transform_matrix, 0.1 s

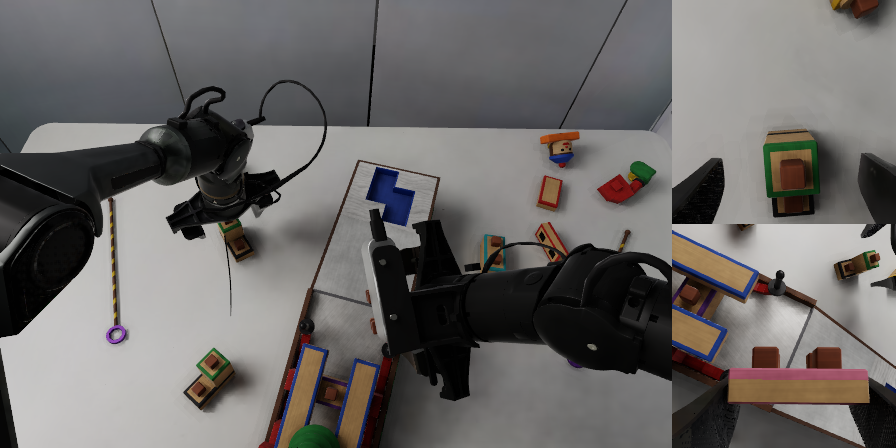R 197 -55 190, 37 49 -79, 86 15 49, 63. L 410 176 56, 23 14 -96, 54 -84 1, 78. Camera -35 5 665, 58 1 -81, 1 -100 0
right matrix: -0.362 0.856 0.369 0.197 0.860 0.153 0.487 -0.055 0.361 0.494 -0.791 0.190; gripper: 0.063
left matrix: 0.813 0.537 0.226 0.410 0.520 -0.843 0.135 0.176 0.263 0.008 -0.965 0.056; gripper: 0.078

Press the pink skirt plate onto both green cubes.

right matrix: -0.394 0.780 0.486 0.224 0.835 0.084 0.544 -0.052 0.384 0.620 -0.685 0.192; gripper: 0.049
left matrix: 0.886 0.408 0.221 0.378 0.409 -0.911 0.046 0.154 0.221 0.050 -0.974 0.113; gripper: 0.081
